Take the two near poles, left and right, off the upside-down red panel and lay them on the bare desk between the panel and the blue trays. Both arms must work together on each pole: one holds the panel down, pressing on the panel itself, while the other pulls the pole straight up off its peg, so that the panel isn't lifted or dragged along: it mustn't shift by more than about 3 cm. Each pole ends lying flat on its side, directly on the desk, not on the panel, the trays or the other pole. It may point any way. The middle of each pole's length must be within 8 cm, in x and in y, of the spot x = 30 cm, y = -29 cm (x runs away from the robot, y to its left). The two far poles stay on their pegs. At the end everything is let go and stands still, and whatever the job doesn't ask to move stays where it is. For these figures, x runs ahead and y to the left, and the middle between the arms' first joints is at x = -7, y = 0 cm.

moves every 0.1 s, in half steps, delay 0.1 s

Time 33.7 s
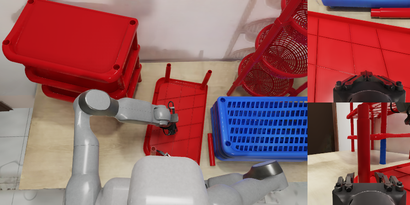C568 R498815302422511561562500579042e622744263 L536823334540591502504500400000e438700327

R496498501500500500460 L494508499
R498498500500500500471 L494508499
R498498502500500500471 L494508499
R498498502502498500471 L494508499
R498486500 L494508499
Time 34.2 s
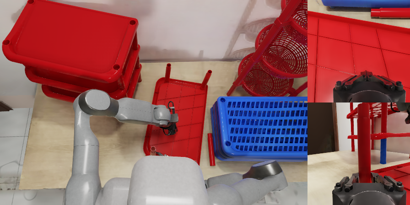C568 R498815302422511561561500579030e622743262 L536823334540591502504500400000e438700327

R498474500 L494508499
R500468502 L494508499
R500468502e516484477 L494508499
R500468502e516484475 L494508499
R502466502 L494508499
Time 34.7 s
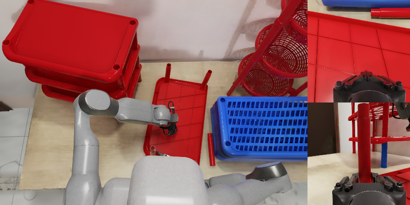C568 R497808302421511560561499579030e625740260 L536823334540591502504500400000e438700327

R500468502 L494508499
R500480502 L494508499
R500492502 L494508499
L494508499
L494508499
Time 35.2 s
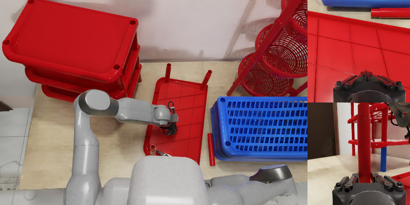C568 R498804302421511561561499579030e627737258 L536823334540591502504500400000e438699327

L494508499
L494508499
L494508499
L494508499
L494508499
L494508499
L494508499
L494508499
L494508499
R512500500494502501490 L491504498
R525498501488504502490 L489500498
R531498502486504503490 L487496498
R533498502486504503490 L488492500
R533498504486504501490 L491490504
R533498504486504501490 L492490501
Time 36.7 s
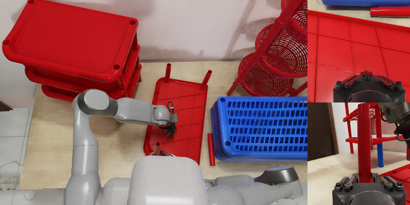C568 R504805302422517561563510577030e630731254 L535822333540592502504500400000e437698327

R533496504486504503490e518466464 L490490502
R533496504486504503490e517466462 L490488502
R536498505486504501490 L490488502
R533498504488504500490 L492488500
R534496506488504500490 L490490500502500498514
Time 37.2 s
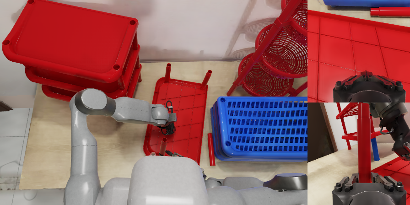C568 R512805303423523560564520574030e633723247 L533820333540592502504500400000e435696327

R533498502486504501490 L490490502502500498506
R533496504486504501490 L490490502
R533498504486504503490 L490490502
R533496504488504502490 L490490502500498498500
R533498504488504500490 L490492502500498498507
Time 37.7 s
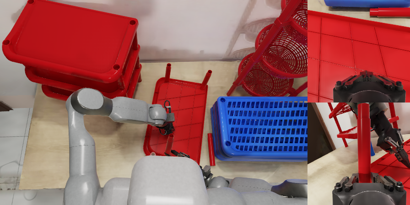C568 R519805303424529558565531569030e635714241 L531818333541591502504501400003e433695326

R533498504488504500490 L490492502502500498507e493484497
R534496506488506500490 L490490502502500498505e495482497
R534496506486506501490 L488490502
R532494506486504501490 L490492502
R534494506487504498490 L490490502500498498508
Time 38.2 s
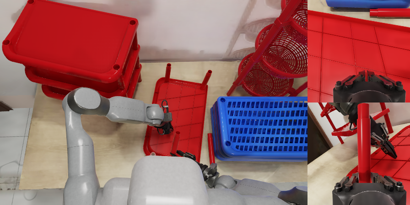C568 R526805302425536556566541563030e636707233 L529816333542591503504501400008e430692326

R534496506485504497490 L488490502502498498508
R533496504485504497490 L486490503502498498505
R534492506485504497490 L488490500
R533496502482504493490 L482488501502500498507
R533494504482506489490 L480484502501500496507
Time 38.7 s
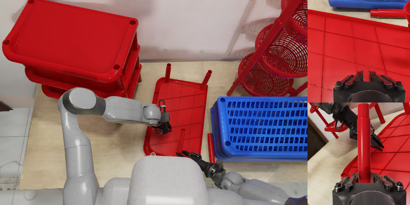C568 R534806302428548551569548554030e635700224 L526814333544590503505501400017e426691325

R531492502479506486490 L476486501499498496512
R531492500477504484490 L478486500501498496509
R529490503479504486490 L477488498501498496512
R531492504479504486490 L475490499501498496509
R531494500477504484490 L476490501501500496512
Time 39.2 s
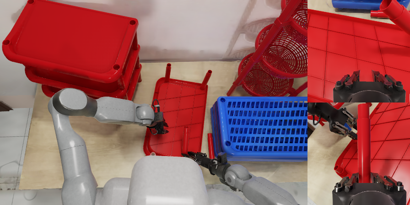C568 R542807300437567539577549540030e633695215 L521811333548588504507501400035e419688323

R529492503479504484490 L476490501501500496508e478484490
R527492503479502486490 L478490500499498496512e478484490
R527494501479502486490 L475492499499498496509
R527494503479502484490 L486494501502498498506
R523494502479502484490 L494498499
